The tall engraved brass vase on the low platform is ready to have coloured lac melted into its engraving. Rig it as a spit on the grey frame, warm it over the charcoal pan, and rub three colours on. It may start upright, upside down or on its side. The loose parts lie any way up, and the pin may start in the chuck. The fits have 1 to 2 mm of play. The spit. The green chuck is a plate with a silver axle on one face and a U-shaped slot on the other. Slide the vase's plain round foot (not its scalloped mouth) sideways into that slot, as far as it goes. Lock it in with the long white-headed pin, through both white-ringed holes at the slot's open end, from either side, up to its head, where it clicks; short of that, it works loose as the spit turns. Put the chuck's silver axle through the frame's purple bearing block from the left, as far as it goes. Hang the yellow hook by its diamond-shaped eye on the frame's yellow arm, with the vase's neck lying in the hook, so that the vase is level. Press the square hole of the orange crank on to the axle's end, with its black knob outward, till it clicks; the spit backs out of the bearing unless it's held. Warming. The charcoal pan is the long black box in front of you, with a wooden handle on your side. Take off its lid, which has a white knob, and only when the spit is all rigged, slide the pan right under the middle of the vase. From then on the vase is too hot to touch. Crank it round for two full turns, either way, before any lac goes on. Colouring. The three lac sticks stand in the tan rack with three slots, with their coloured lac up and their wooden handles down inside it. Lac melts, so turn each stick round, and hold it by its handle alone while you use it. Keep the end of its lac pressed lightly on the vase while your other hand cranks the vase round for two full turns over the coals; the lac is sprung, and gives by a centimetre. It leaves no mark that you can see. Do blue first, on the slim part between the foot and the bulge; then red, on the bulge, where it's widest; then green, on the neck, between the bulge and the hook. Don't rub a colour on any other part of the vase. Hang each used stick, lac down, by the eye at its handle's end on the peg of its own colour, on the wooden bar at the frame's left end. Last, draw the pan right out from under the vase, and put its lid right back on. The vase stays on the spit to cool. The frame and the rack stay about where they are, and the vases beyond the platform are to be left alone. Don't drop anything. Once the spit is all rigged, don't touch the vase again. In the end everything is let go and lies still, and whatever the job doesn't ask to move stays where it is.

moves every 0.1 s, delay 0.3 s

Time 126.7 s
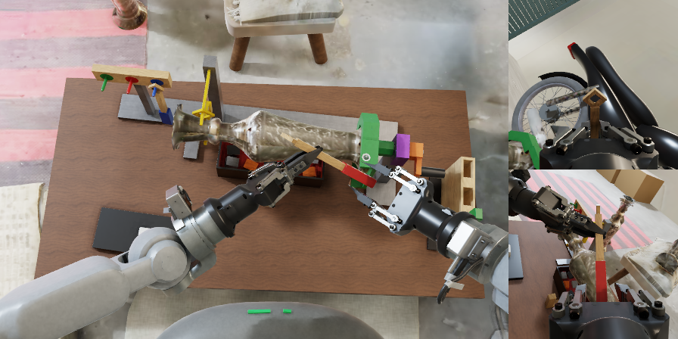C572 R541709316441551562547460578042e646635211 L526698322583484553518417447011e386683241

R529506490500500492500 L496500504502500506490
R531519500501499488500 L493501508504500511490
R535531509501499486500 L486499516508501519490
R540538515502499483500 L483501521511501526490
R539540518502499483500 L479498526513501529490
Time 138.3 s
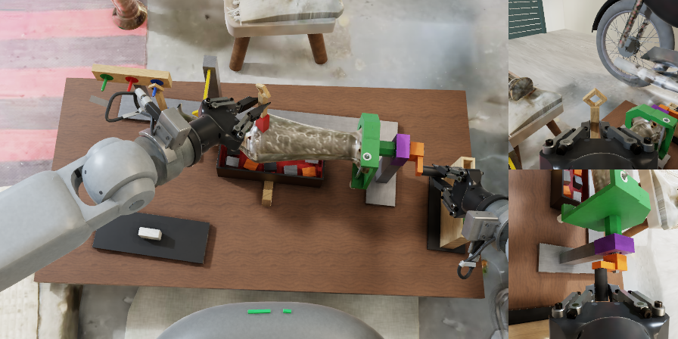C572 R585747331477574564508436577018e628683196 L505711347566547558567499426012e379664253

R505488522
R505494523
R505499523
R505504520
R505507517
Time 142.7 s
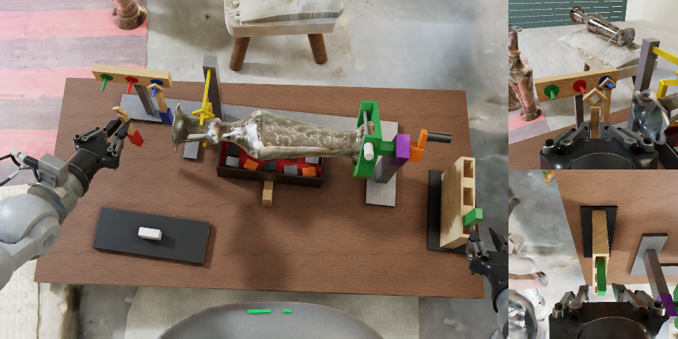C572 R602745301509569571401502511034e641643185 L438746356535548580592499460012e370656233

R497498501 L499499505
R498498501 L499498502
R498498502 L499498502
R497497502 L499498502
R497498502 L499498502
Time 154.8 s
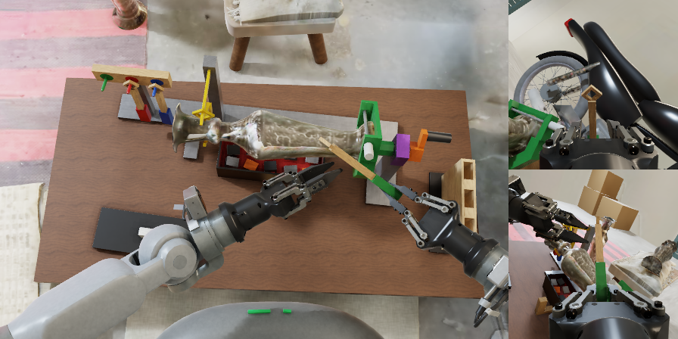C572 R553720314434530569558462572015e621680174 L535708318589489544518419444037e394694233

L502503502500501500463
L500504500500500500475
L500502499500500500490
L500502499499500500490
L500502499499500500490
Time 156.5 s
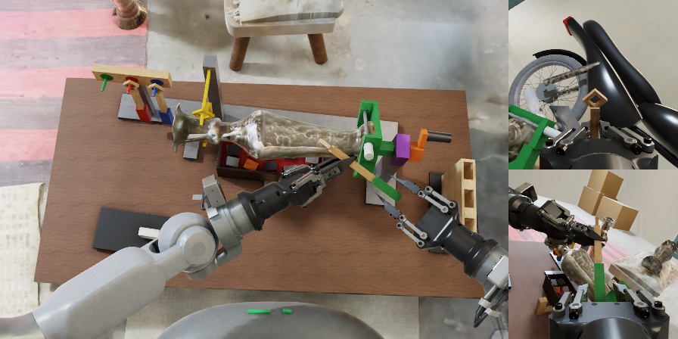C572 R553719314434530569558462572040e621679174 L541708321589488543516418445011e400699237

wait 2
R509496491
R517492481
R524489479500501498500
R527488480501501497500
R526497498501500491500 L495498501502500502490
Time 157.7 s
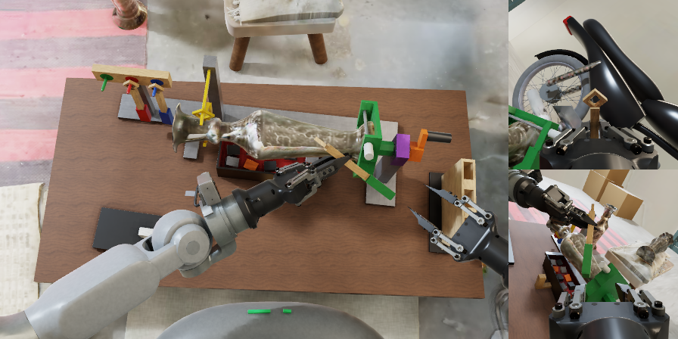C572 R568719311440541568550453573044e625669171 L538708322590492543521422441012e397695238

R528525540498497472500 L446488515525498525490e466460489
R524524533497497475500 L448493513525498526490e471462485
R517521520497498482500 L447502514524498526490
R509515512498498489500 L449506512524498525490
R504510505499499495500 L456509512521498522490
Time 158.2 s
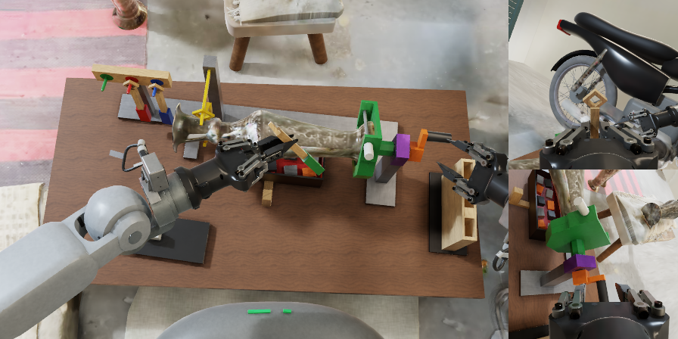C572 R585729334468567566518436574044e640663198 L513705329588511546547464420012e380677236

R499504501 L463510509517499520490
R499503499 L475508506512499514490
R499501499 L484505503507499508490e497494493
L494503499503500503490e499500495
L498500500
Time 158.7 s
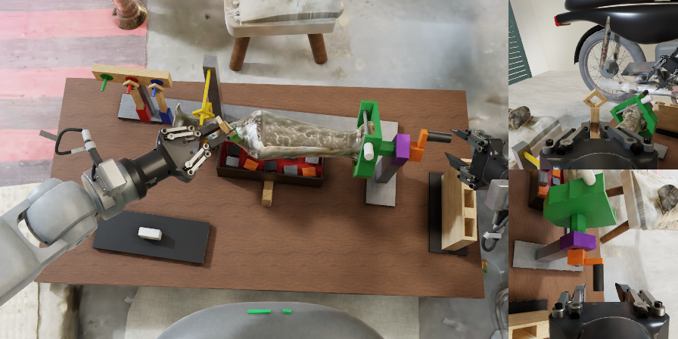C572 R589734339476573564507435576044e640664207 L489710336578527557554518418012e371660231

hold
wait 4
R498506505 L501506503
R496512510 L502512505
R495517511 L501513505
R494518512 L500511504
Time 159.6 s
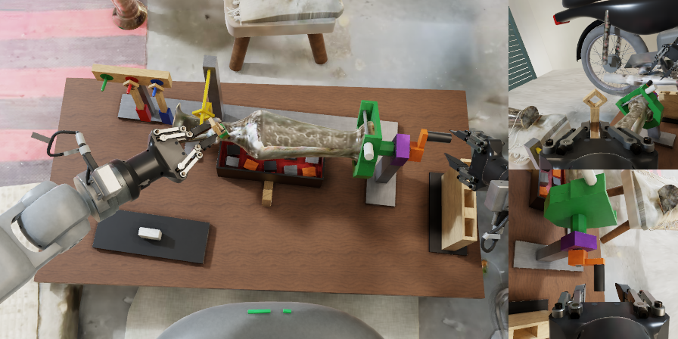C572 R589734340477573565507435576044e640665208 L487711337576528558553524419012e370660230

R495515510 L500509503
R496513508 L501508502
R498508504500500500460 L501505502
R499504500500500500460 L501502501
R500501499499500500468
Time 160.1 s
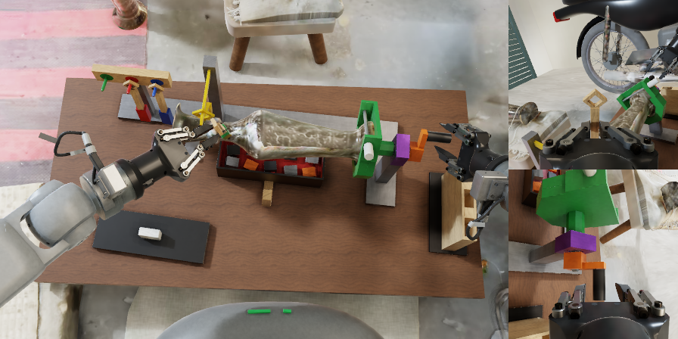C572 R587740345477573565507435576044e636673212 L487716339576528558553524419012e372664231

R500501499499500500483
R500501500500500500483
R500501500500500500483
hold
hold
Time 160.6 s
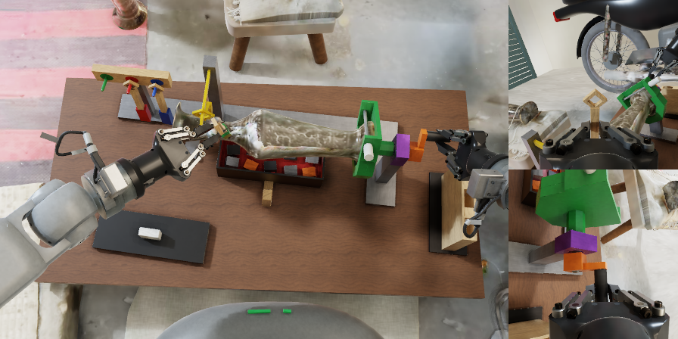C572 R586741346477573565507435576018e636675213 L487717339576528558553524419012e373665231

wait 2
R501503503500500500507
R502505507
R502510509
R502513509
R502518506
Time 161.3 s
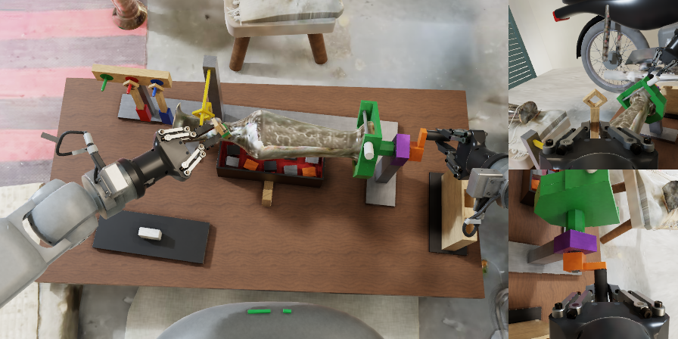C572 R586742347477573565507435576018e635676213 L487717339576528558553524419012e373665231

R502521504
R501522499
R500522495
R500521490
R499521486
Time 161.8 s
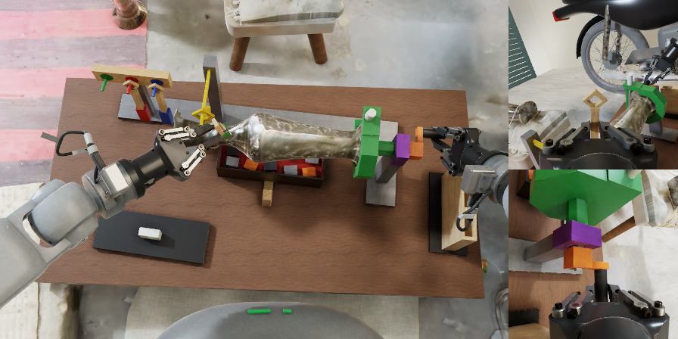C572 R587749350476572565507434575018e632680215 L487717339577528558553524419012e373665231

R499517482
R498513479
R498506478
R499502478
R499497479
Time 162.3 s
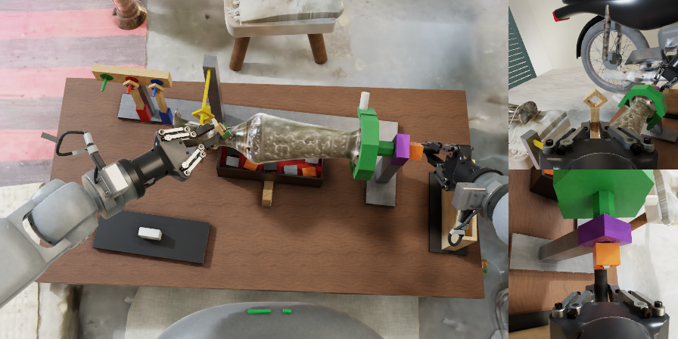C572 R586758345477572565507434575018e632681211 L487717339576528558553524419012e373665231

R499493480
R499488482
R499485484
R499482489
R499480493
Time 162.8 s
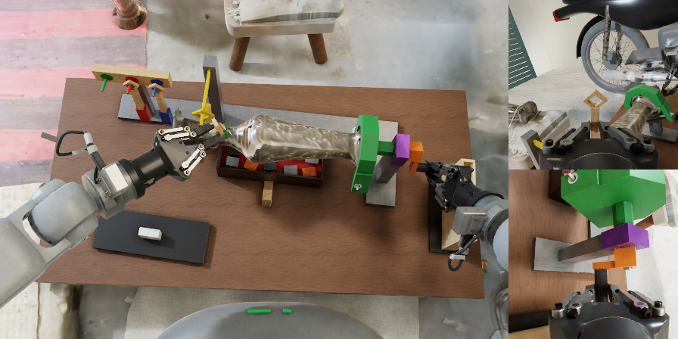C572 R585757335477572565507435575018e634676205 L487717339576528558553524419012e373665231

R500479498
R500478502
R501478507
R501478512
R502481517
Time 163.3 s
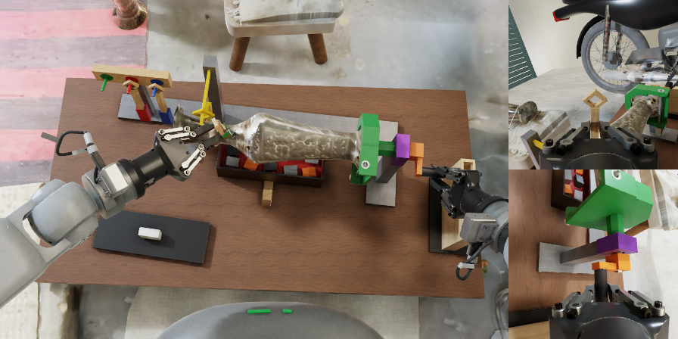C572 R585748331477573564507435576018e638669202 L487717339576528558553524419012e373665231

R502482520
R503489522
R503495522
R503501522
R503505521
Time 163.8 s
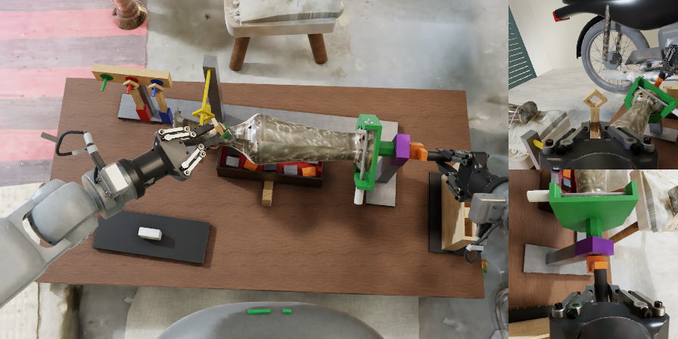C572 R585740337476573564506435576018e638669206 L487717339576528558553524419012e373665231

R504511518
R504514516
R503518512
R502521508
R502523503
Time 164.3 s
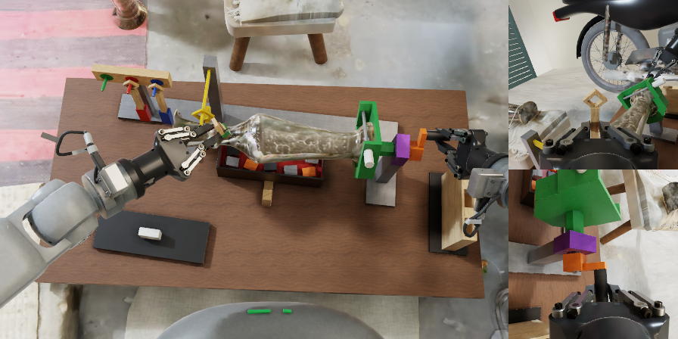C572 R586742347476572565506435575018e635676213 L487717339576528558553524419012e373665231

R501523499
R500523494
R500522490
R499519485
R498517482
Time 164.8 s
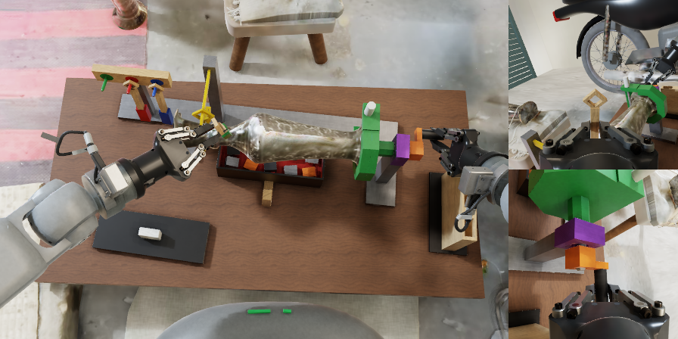C572 R587751350477572565507434575018e632681215 L487717339576528558553524419012e373665231

R498512479
R499506479
R499501478
R499497478
R499492480
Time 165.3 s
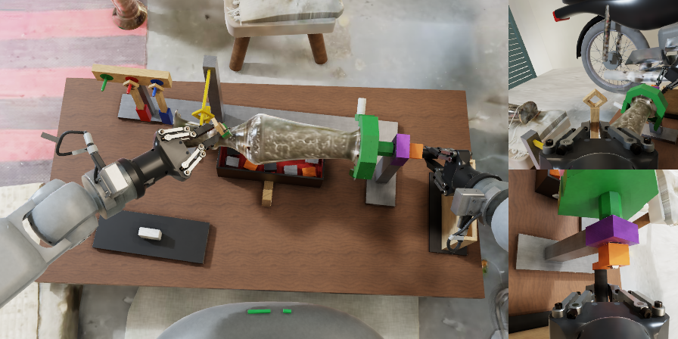C572 R586759343477572565507434575018e631681210 L487717339576528558553524419012e373665231

R499489482
R499485486
R499482488
R499479493
R500478498
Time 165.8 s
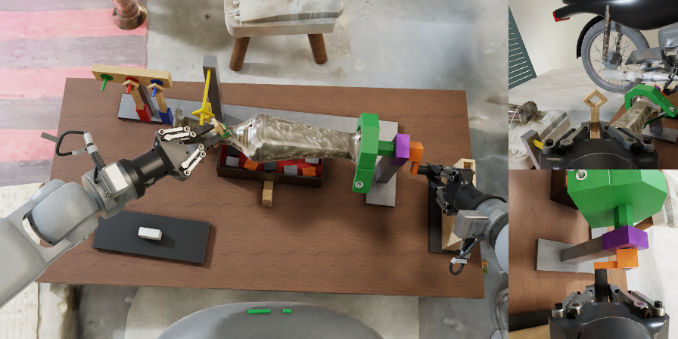C572 R585755333477572565507435575018e635675203 L487717339576528558553524419012e373665231

R500478503
R501478507
R501479513
R502480517
R502484520
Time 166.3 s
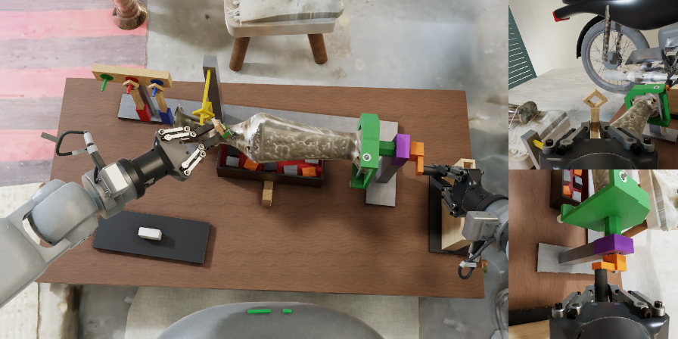C572 R585747331477573564507436576018e638669202 L487717339576528558553524419012e373665231

R503489521
R503495522
R503500522
R503506521
R503510519
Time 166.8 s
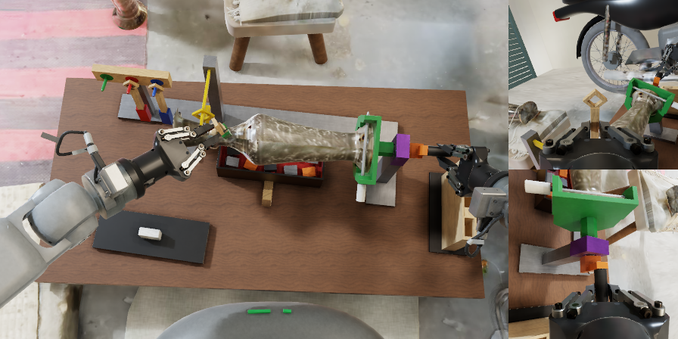C572 R585740339476573564506435576018e637671207 L487717339576528558553524419012e373665231

R503515515
R503518512
R503521508
R502523504
R501523498
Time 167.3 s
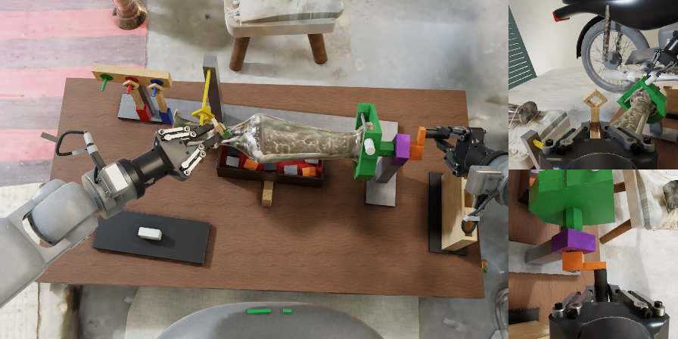C572 R586743349476572565506435575018e634678214 L487717339576528558553524419012e373665231

R501523494
R500521489
R499520485
R498516483
R498512483
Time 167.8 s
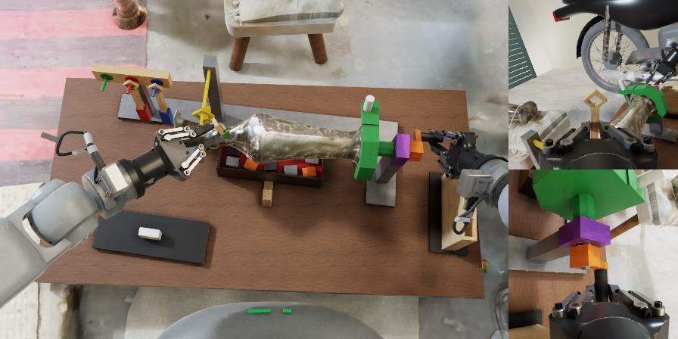C572 R587753349477572565507434575018e631682214 L487717339576528558553524419012e373665231

R499505486
R500502488
R500500493
R501500497
hold
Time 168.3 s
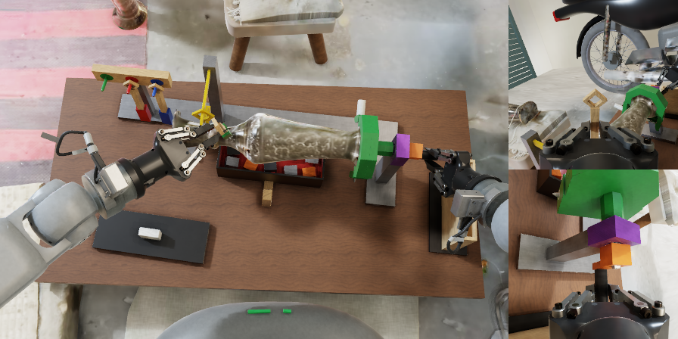C572 R586759342477572565507435575018e631682210 L487717339576528558553524419012e373665231

hold
hold
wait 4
R500500500500500500516 L499489496
R500500500500500500516 L499478493
R503490492500500500512 L497478492495495502490
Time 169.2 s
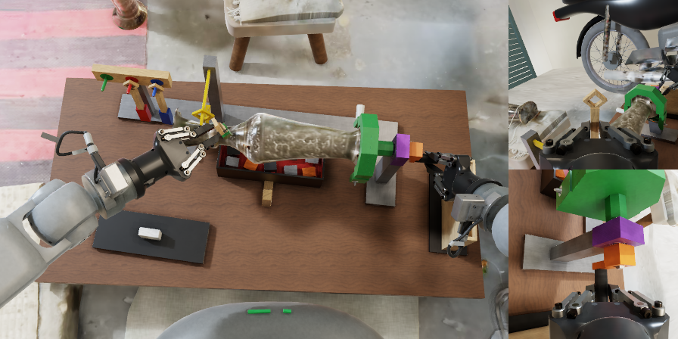C572 R586759341476573565507435576018e632681208 L487717339576528558553524419012e372664231

R505481484 L496483491489490502490
R503471473501494495508 L496490487484488503490
R498467464500488490507 L494497487480485504490
R489467457499481484514 L490498490480484504490
R483469455499476479511 L488497492481485504490
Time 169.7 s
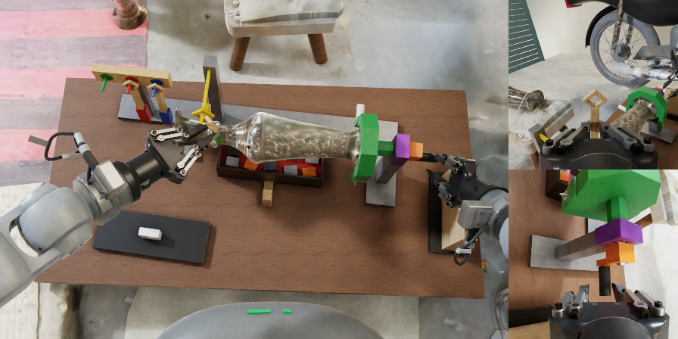C572 R587755335476573564506436576035e635674206 L484712336568539562562515423012e369656229

R473482460499474478507 L477499498485485503490
R466492467498474478500 L471499503488486502490
R454509477497476481500 L456507510491487503490
R443519487498476483500 L448508517495488502490
R433526495498478486500 L444518521499490501490
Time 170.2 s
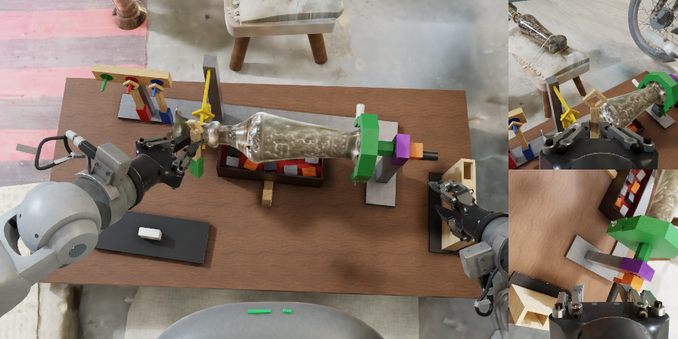C572 R580743315482582554456444571050e643652206 L474714331546565560582494443012e368653229

R430527500497480488500 L448523523503492500490
R429526504497483489500 L448532522505494500490
R430525507498484490500 L450534523507496500490
R429523508498484491500 L451538524507496500490
R432522509498485490500 L454537526508497499490
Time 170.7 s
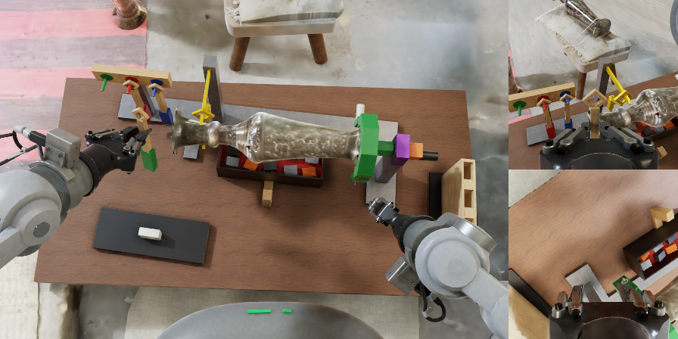C572 R556753312493589545417470547050e629683218 L450722340536567565590493457012e366644226

R432521511498486490500 L459538527509498499490
R432521511498487491500e443520546 L460537529509497499490
R438519510499488492500e448512542 L475532530507497499490
R446517509499488492500 L486527531507497500490e517548504
R461513505499492494500 L498515527506498499490e516540504
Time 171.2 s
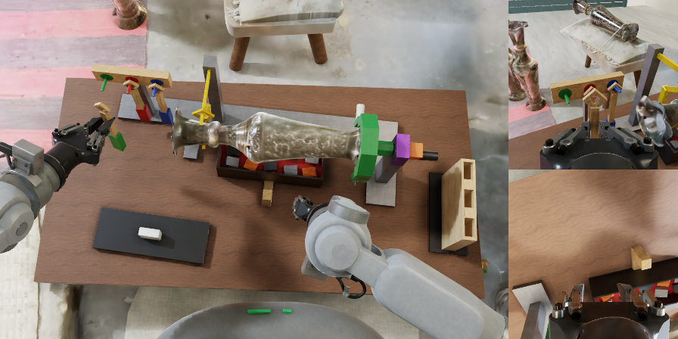C572 R525764318500591541404489525050e603703239 L430739353535555576591497459012e368651226

R473507505500495496500 L500510520503498499490
R486504502500497498500 L499502512
R494501501e497497508 L499499505
Re501497506 L499499502
L500498502
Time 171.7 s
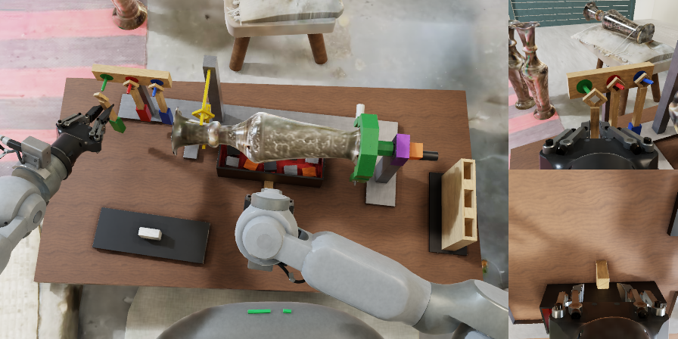C572 R505771321505591540401500511050e585707252 L427750365534548581592500462012e374669228

hold
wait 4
R500508504500500500492 L500501506
R501516507500500500492 L501503512
R502521509500500499488 L501504515
R501521510500500500492 L500504515
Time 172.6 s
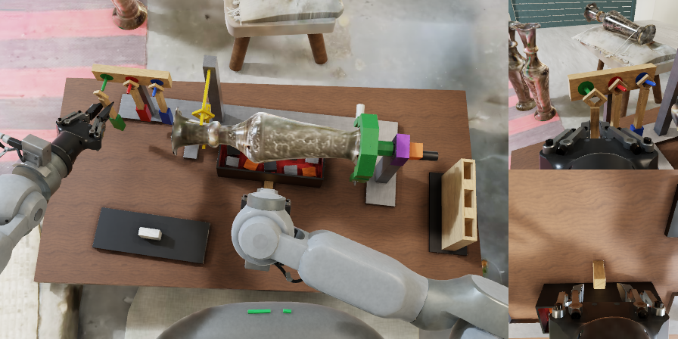C572 R504771321504591540400500510049e584706254 L427750366533548581593500462012e375670229

R500518508e499496508 L499505510
R501515507e499495509 L499506506
R501508503500500499464 L500505502
R501503500500500499464
R498499500500499500477
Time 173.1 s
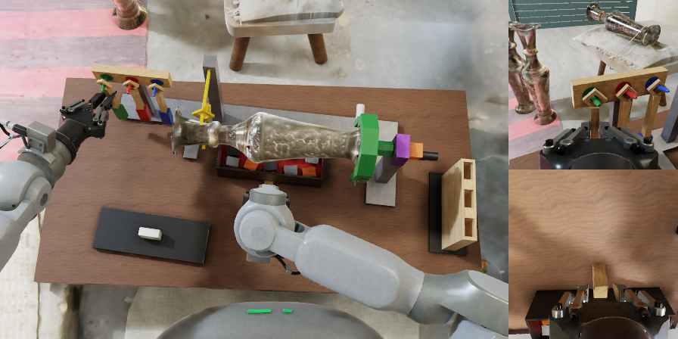C572 R504781326504591541401500510036e584705255 L427751373533547581593500462012e378674233

R498500500500500500481
R498500500500500500481
R498499500500500500481
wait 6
L500500500500500500514
L500500500500500500514
L500500500500500500512
